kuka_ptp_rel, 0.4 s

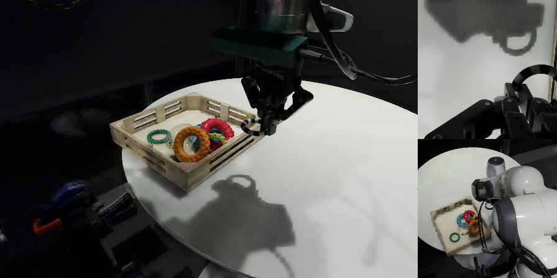R joints -20 11 9 -132 -5 142 -8, 518 -93 129, -1 1 -100, -4 100 1, 11. Camera 166 -326 359, 56 64 -53, 75 -66 1

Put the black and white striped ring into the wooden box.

PTP_REL {A1 8.22, A2 3.61, A3 4.39, A4 4.59, A5 -2.40, A6 -1.64, A7 14.19}
GRIP(0.0)
